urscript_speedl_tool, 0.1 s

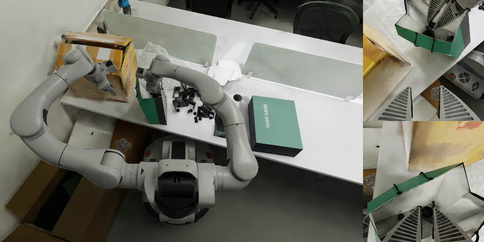R -180 1090 809, -27 91 32, 30 -24 92, 20. L -349 976 709, 13 96 23, 57 12 -81, 47. Camera 1294, 1 88 47, 100 -2 0

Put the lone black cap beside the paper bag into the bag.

speedl(in_tool([-0.006, 0.005, 0.043, 0.00, 0.00, 0.00]), a=5) # right
rq_move(255) # right
speedl(in_tool([0.000, 0.000, 0.000, 0.00, 0.00, 0.00]), a=5) # left
rq_move(152) # left
